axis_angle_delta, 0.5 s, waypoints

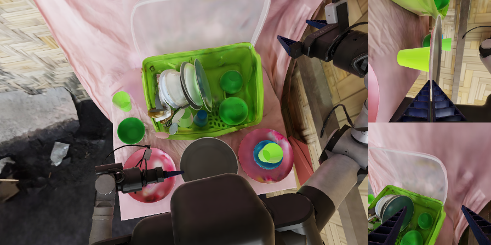R 496 -380 479, 83 30 -48, 32 -95 -4, 103. L 195 17 120, 0 -97 -22, 0 -22 97, 5. Camera 150 17 1076, 24 -5 -97, -22 -98 0

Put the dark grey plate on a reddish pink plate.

right position: -11.3 3.3 -12.9; rotation: 0.15 0.99 -0.02 25.8
left position: -1.0 6.7 2.6; rotation: 0.06 0.01 1.00 7.5; gripper: 0.0
